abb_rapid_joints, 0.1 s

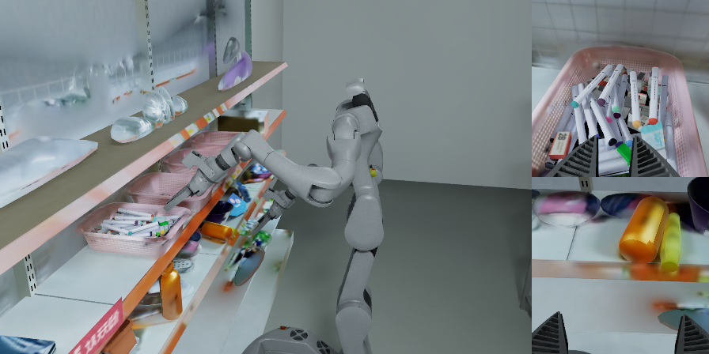R joints -103 0 0 -130 0 -56 0, 284 -227 -230, 65 0 -76, 0 -100 0, 119. L joints 77 75 -25 -121 -120 51 56, 453 418 149, 76 11 -64, 14 -99 0, 35. Base. Camera -172 1832 803, 19 -92 -34, -98 -20 0
T_ROB_R: MoveAbsJ [-103.4,0.2,-0.2,-129.5,-0.4,-55.7,0.2], vmax, fine, tool0;
T_ROB_R: g_MoveTo 119.1;
T_ROB_L: MoveAbsJ [77.4,74.8,-24.6,-121.1,-120.2,51.4,56.2], vmax, fine, tool0;
T_ROB_L: g_MoveTo 35.0;
Set_base [0.0,0.0,0.0];

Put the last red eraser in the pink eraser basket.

T_ROB_L: MoveAbsJ [78.4,75.2,-27.9,-113.3,-120.2,57.8,53.0], vmax, fine, tool0;
T_ROB_L: g_MoveTo 35.1;
